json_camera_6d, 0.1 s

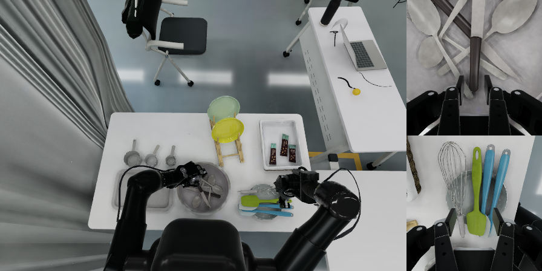R 346 276 1092, 1 42 91, 1 91 -42, 59. L -36 235 1219, 9 33 94, -86 49 -10, 30. Camera 1268, -1 -41 -91
{"right": {"position": [0.346, 0.276, 1.092], "rotation": [1.000, -0.009, -0.004, 0.006, 0.909, -0.416], "gripper": 0.059}, "left": {"position": [-0.036, 0.235, 1.219], "rotation": [0.496, 0.804, -0.330, -0.864, 0.494, -0.096], "gripper": 0.030}}

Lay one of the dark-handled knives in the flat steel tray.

{"right": {"position": [0.346, 0.276, 1.093], "rotation": [1.000, -0.009, -0.004, 0.006, 0.909, -0.416], "gripper": 0.060}, "left": {"position": [-0.034, 0.247, 1.240], "rotation": [0.494, 0.803, -0.334, -0.865, 0.492, -0.098], "gripper": 0.030}}
